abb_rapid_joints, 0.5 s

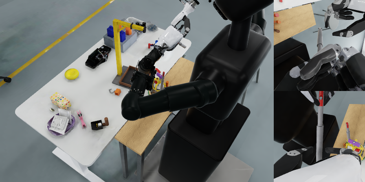R joints 110 -61 -9 103 -26 41 -15, 292 -112 386, -59 54 -61, 81 47 -36, 24, tips -15 121 191, -16 173 200, -26 128 150, -48 134 143, -69 139 137. L joints -69 46 -17 -113 115 24 -21, 262 -32 416, -18 -67 -72, -15 -70 70, 10, tips 57 140 189, 60 173 199, 60 135 146, 80 139 136, 101 145 128. Camera -145 775 1143, 40 -48 -78, -77 -64 0
T_ROB_R: MoveAbsJ [109.7,-60.6,-8.6,103.2,-26.0,41.3,-15.1], vmax, fine, tool0;
T_ROB_R: g_MoveTo 24.0;
T_ROB_R: Set_thumb [-14.7,121.3,191.5];
T_ROB_R: Set_index [-16.1,172.8,200.2];
T_ROB_R: Set_middle [-26.3,127.5,149.7];
T_ROB_R: Set_ring [-47.7,133.9,143.5];
T_ROB_R: Set_little [-68.8,139.3,137.3];
T_ROB_L: MoveAbsJ [-68.6,46.4,-16.7,-113.4,114.7,23.8,-20.6], vmax, fine, tool0;
T_ROB_L: g_MoveTo 9.8;
T_ROB_L: Set_thumb [57.1,139.7,189.4];
T_ROB_L: Set_index [60.0,173.0,199.3];
T_ROB_L: Set_middle [59.8,135.4,146.1];
T_ROB_L: Set_ring [79.7,139.3,136.2];
T_ROB_L: Set_little [100.6,144.6,128.3];

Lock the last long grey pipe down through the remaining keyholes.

T_ROB_R: MoveAbsJ [109.6,-63.4,-8.0,101.5,-30.3,42.0,-12.9], vmax, fine, tool0;
T_ROB_R: g_MoveTo 29.5;
T_ROB_R: Set_thumb [-14.7,122.2,191.3];
T_ROB_R: Set_index [-16.2,172.0,200.1];
T_ROB_L: g_MoveTo 0.0;
T_ROB_L: Set_thumb [57.0,139.9,189.4];
T_ROB_L: Set_index [60.0,172.8,199.3];
